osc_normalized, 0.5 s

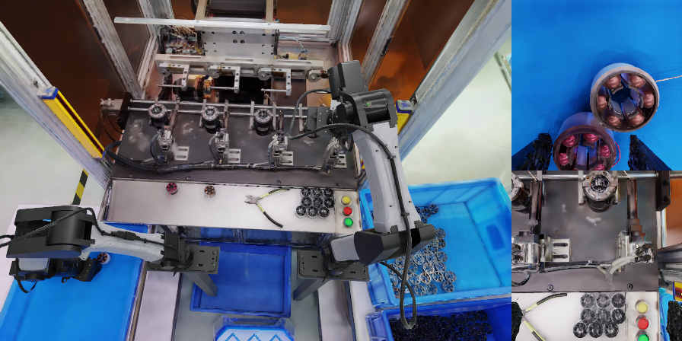R 281 -169 428, 47 0 -88, -2 -100 -1, 94. L -19 537 31, 20 -8 -98, -26 -96 2, 51. Camera -196 6 1076, 47 1 -88, 4 -100 1

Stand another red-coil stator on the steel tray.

[0.000, 0.000, 0.000, 0.000, 0.000, 0.000, -1.00, 0.003, -0.007, -0.003, -0.009, -0.002, -0.005, 0.49]
